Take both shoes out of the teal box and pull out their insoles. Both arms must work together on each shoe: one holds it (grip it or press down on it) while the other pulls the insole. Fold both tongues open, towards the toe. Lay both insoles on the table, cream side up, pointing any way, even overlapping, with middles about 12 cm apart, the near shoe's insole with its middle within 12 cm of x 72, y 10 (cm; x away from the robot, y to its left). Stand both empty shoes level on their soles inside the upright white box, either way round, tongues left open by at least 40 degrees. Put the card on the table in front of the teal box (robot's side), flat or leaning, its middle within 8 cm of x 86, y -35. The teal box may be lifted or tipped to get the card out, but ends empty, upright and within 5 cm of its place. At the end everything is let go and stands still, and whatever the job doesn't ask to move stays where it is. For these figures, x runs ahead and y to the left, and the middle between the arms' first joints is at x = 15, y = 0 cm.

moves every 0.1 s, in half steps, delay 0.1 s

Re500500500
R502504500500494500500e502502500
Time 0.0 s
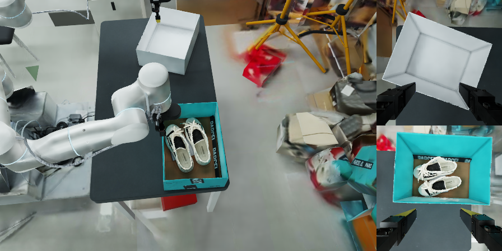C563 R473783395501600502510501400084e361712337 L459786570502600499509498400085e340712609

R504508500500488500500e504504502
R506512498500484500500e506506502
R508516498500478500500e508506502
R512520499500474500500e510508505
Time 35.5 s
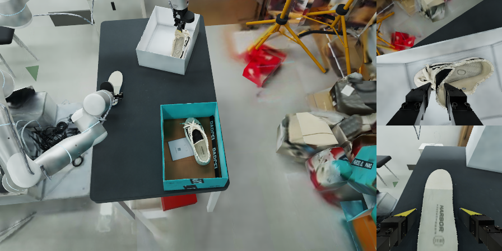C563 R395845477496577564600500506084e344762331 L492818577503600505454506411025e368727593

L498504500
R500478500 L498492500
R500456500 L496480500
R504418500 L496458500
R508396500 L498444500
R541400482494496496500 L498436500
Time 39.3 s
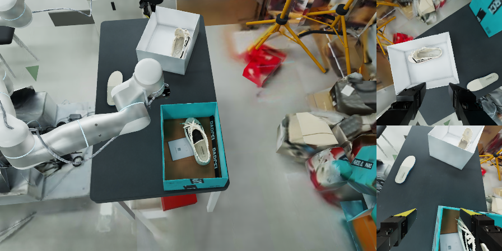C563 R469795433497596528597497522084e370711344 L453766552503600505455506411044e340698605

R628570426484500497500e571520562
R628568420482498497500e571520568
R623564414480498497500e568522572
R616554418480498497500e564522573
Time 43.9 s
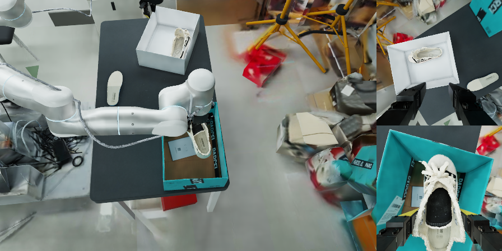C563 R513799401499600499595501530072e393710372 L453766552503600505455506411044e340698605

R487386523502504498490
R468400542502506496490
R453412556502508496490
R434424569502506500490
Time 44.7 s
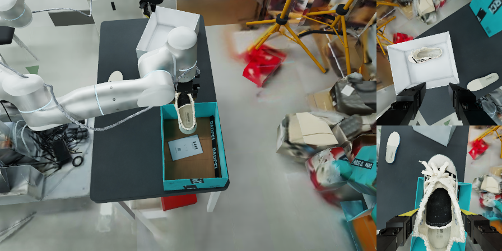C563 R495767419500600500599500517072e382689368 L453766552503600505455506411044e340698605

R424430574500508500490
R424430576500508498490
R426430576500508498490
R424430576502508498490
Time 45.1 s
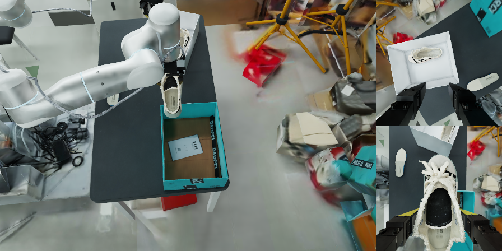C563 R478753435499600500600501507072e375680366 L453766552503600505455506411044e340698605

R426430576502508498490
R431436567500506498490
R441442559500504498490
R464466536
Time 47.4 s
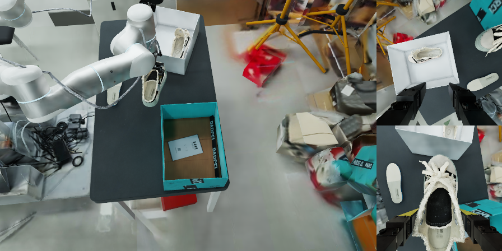C563 R458791467504600498598495481072e385688374 L453766552503600505455506411044e340698605

R343714584502500508490e556566543
R338674568501496510490e544554540
R392602541504496506490e525534525
R449544511e509514510
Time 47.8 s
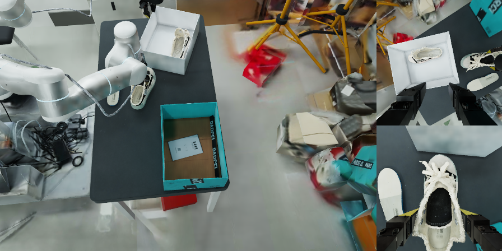C563 R434822481502600500598499479072e392696379 L453766552503600505455506411044e340698605

R486512499
hold
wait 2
R498504502
R498508502
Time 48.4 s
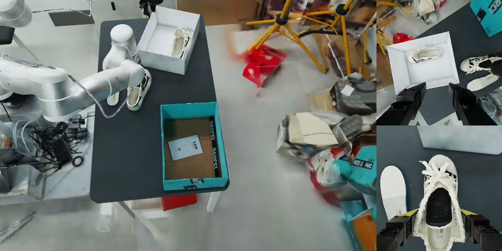C563 R431825482500600500598500480072e393697380 L453766552503600505455506411044e340698605

R498516500
R498522500
R498524500498500502490
R498524500
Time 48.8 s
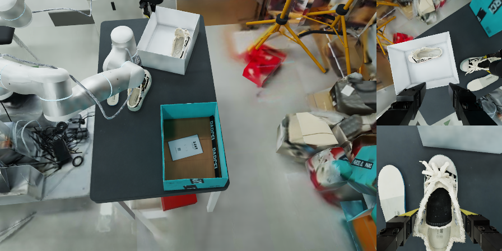C563 R430828482500600500598500480072e393698381 L453766552503600505455506411044e340698605

R500516502
R500508500
R500504502500500500514
R500502502500500500513
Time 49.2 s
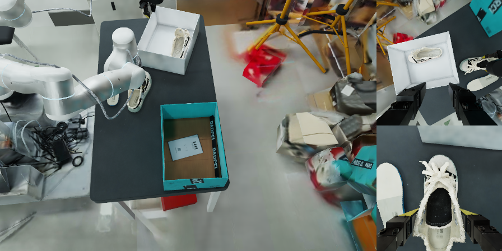C563 R430830482500600500598500480073e394699382 L453766552503600505455506411044e340698605

R500502502500500500511
hold
hold
hold
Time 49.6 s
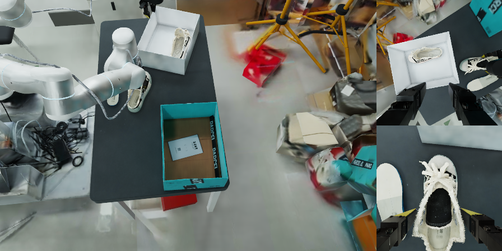C563 R430830482500600500598500480084e394699381 L453766552503600505455506411044e340698605

hold
R498482500
R498464498
R501434488506500498500
R499418476510500499500
R495422444518502497500
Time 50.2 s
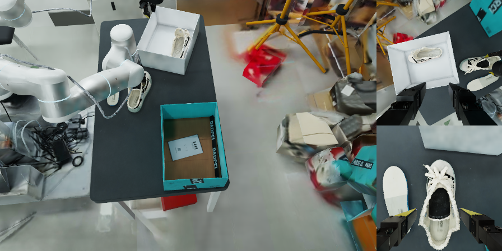C563 R430822481500600502598500481084e390697376 L453766552503600505455506411044e340698605

R490434423524502493500
R485454411522504495460
R482466419518502499460
R486482453510502501460
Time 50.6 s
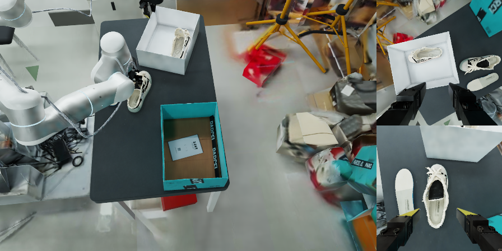C563 R429809468504598517598499481060e376695357 L453766552503600505455506411044e340698605

R493496482504502500460
R492500500500500500467
R494502500500500500484
hold
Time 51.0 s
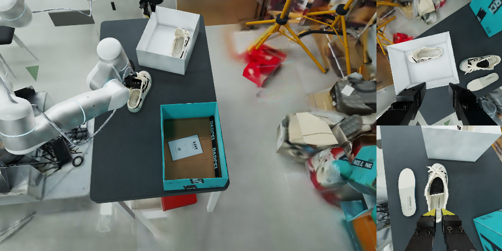C563 R428808464504598521598500479002e370696350 L453766552503600505455506411044e340698605

hold
hold
R501500490502498500500e491504490
R510496466508498498500e466520462
R515498435518500497500e434542429
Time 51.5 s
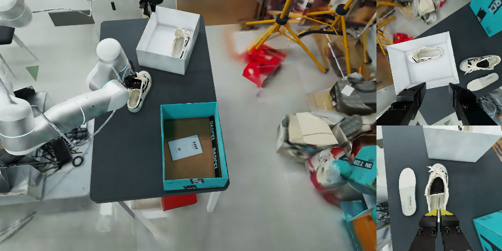C563 R428807464504597522598500482002e368698348 L453766552503600505455506411044e340698605

R515508405526502495500e399566403
R500530386530506498500e375588397
R480550387532506498500e361604405
R461564400532508500500e358610423
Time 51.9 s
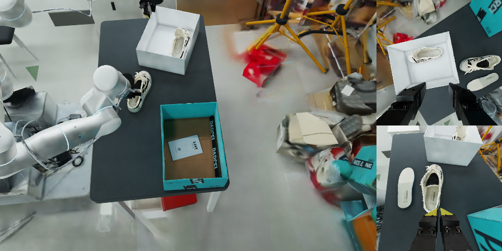C563 R431809447509591540599498484002e350711332 L453766552503600505455506411044e340698605

R448570421530508502500e367606443
R447564445524506501500e390586464
R459544470516506501500e429554482
R479520489506504502500e468522494
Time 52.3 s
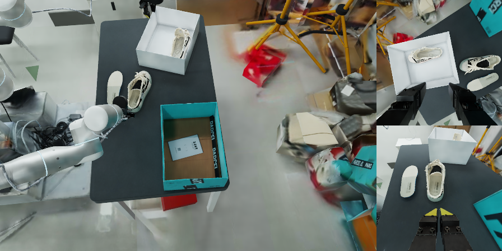C563 R424820434512582556598499481002e328730321 L453766552503600505455506411044e340698605

R492506500
hold
hold
hold
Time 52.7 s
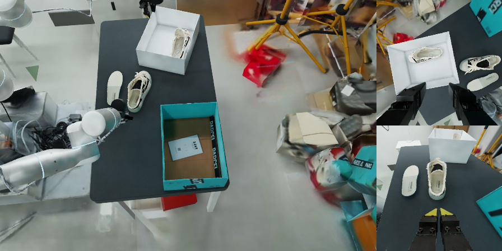C563 R422822433512581557598500480002e325732321 L453766552503600505455506411044e341698604

L500504492e506500498
L502516470502498502500e520500491
L503532436508494502500e543500478
L503552404512494503500e566500465
L494568374514496503500e580502454
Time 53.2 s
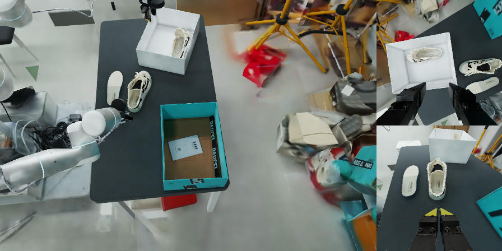C563 R422822433512581557598500480002e325732321 L454769545502600508460508409044e345699602

L485582357518494503500e591504443
L476590345520494501500e600508431
L464598338518496499500e600512421
L450602339518496497500e596516415
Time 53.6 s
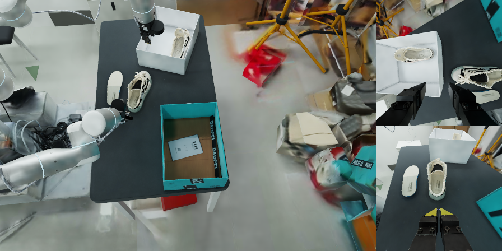C563 R422822433512581557598500480002e325732321 L451787516502598521471521407044e364700589

L438602349518496497500e591520411
L429600356516498495500e585522410
L426594372512500495500e573524414
L428584390510502495500e560524421
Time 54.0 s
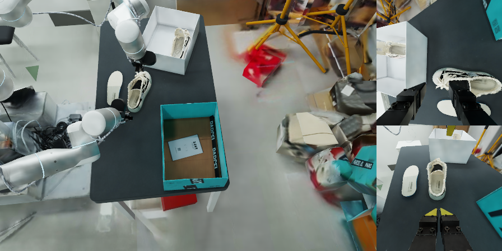C563 R422822433512581557598500480002e325732321 L441803492504595531479532408044e378703575

L434568415508500494500e548522432
L445552435506502496500e535518448
L464532460e522512467
L483516483e509506484
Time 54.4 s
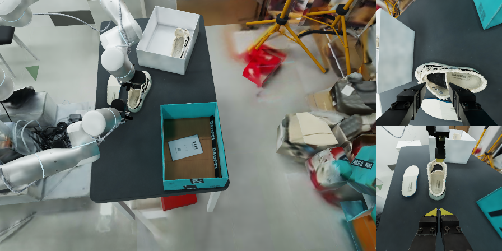C563 R422822433512581557598500480002e325732321 L431815477508593536481537409044e387707563

L494506496
hold
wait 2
L498508502
L498514504
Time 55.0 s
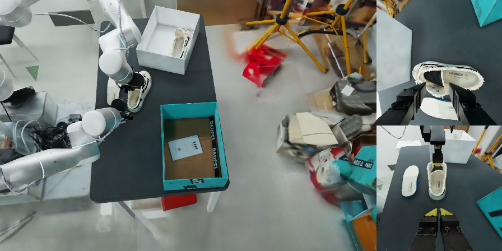C563 R422822433512581557598500480002e325732321 L429816476508593536481537409044e388707562

L497522510
L497528512
L497522512
L497522510
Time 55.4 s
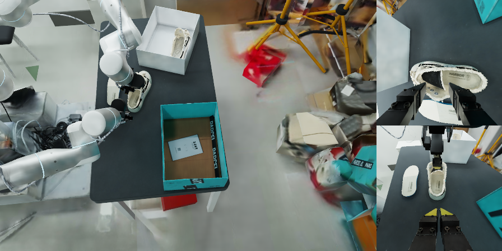C563 R422822433512581557598500480002e325732321 L429820477508593536480537409044e388707562

L500526508
L500520508
L501520510
L504524506
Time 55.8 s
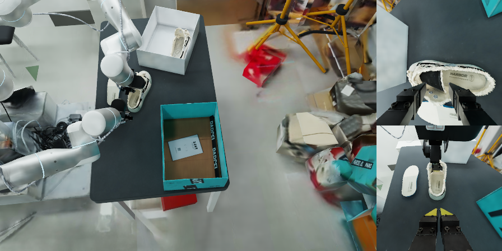C563 R422822433512581557598500480002e325732321 L429824478508593536480537409044e388708562

L501528512
L501528514
L503518520
L505510526
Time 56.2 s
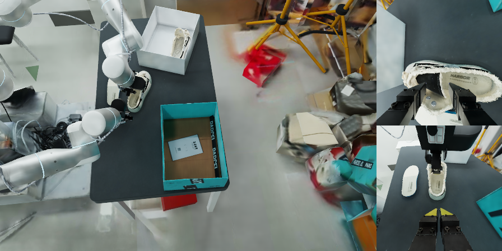C563 R422822433512581557598500480002e325732321 L429828480508593536480537409044e388708562

L506496530
L506488530
L507480528496498502494
L506476530490496501493
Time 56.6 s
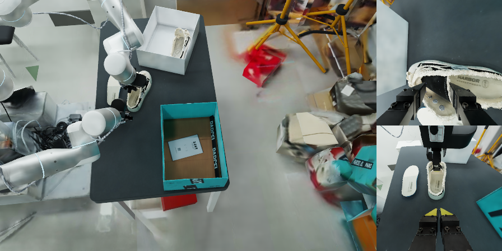C563 R422822433512581557598500480002e325732321 L430827486507593536480537409043e385707567

L508476532482494503489
L506478534478494505492
L506480538474490505487
L504480540472490505490
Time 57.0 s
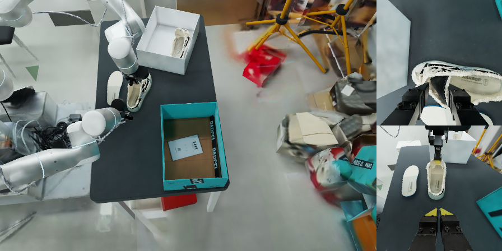C563 R422822433512581557598500480002e325732321 L432823490505597524482524405030e378706576

L502482540474490505486
L500486534476488505491
L499494520484492503481
L497500510494498502485
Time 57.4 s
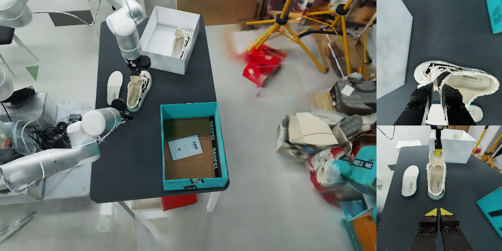C563 R422822433512581557598500480002e325732321 L433820496501600507488507401010e368709589

hold
L498500498
L498500498
L498500496
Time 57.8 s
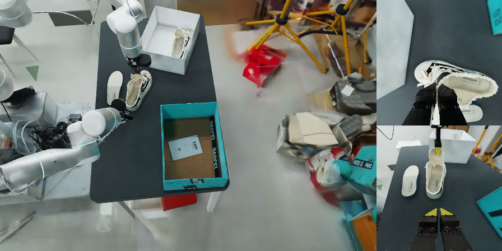C563 R422822433512581557598500480002e326732321 L433820496501600505488505401004e367710591

L498500496
L498500498
hold
L498500498
L498500498
L498500496
L498500498
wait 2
R502502506e508500500
R507506528498504502500e534500506
R513512557494506502500e569498516
R514518583492504502500e599496527
R513518601492504502500e614496538
